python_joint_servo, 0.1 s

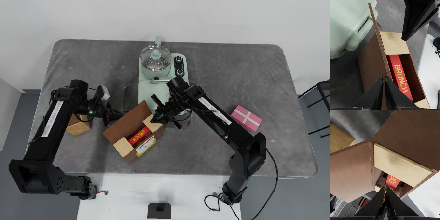R joints 34 106 92 -54 -47 76, 270 39 187, -23 70 -68, -59 -65 -47, 0. L joints -1 88 74 -71 55 49, 279 160 206, 2 -81 -59, -79 -38 49, 0. Camera 4 11 941, 39 -3 -92, 2 -100 4
right.servo_j([0.602, 1.850, 1.609, -0.950, -0.816, 1.329])
right.gripper.move(0.000)
left.servo_j([-0.019, 1.541, 1.291, -1.235, 0.954, 0.858])
left.gripper.move(0.000)

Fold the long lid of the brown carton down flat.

left.servo_j([-0.100, 1.434, 1.228, -1.167, 0.942, 0.713])
